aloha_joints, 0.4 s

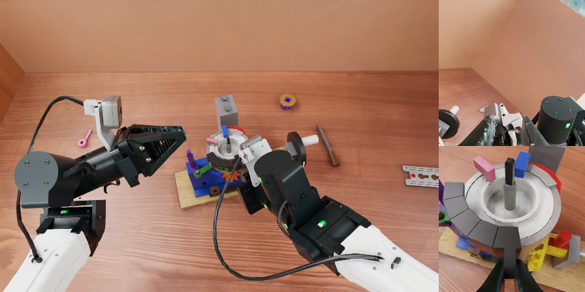R joints 41 78 49 -8 6 6, 313 -1 188, 66 43 -61, 54 -84 -1, 7. L joints 3 68 36 52 69 -55, 295 115 361, 41 -90 13, -77 -26 59, 20. Camera 54 8 754, 49 8 -87, 5 -100 -6
[0.058, 1.183, 0.620, 0.909, 1.199, -0.964, 0.22, 0.721, 1.369, 0.849, -0.144, 0.101, 0.099, 0.08]

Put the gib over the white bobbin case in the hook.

[0.058, 1.183, 0.620, 0.909, 1.199, -0.964, 0.23, 0.712, 1.383, 0.838, -0.125, 0.082, 0.092, 0.00]
